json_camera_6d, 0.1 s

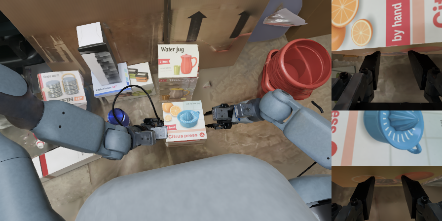R 150 39 1034, -63 18 76, -10 -98 15, 36. L -10 63 1030, 46 -11 88, 9 99 7, 36. Camera 1180, 0 -28 -96
{"right": {"position": [0.150, 0.039, 1.034], "rotation": [-0.771, -0.021, -0.637, -0.096, -0.984, 0.150], "gripper": 0.036}, "left": {"position": [-0.010, 0.063, 1.030], "rotation": [0.881, -0.051, -0.471, 0.095, 0.993, 0.070], "gripper": 0.036}}

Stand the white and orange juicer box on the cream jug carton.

{"right": {"position": [0.137, 0.030, 1.006], "rotation": [-0.753, -0.022, -0.658, -0.099, -0.984, 0.146], "gripper": 0.036}, "left": {"position": [0.000, 0.051, 1.002], "rotation": [0.868, -0.046, -0.494, 0.095, 0.993, 0.074], "gripper": 0.036}}
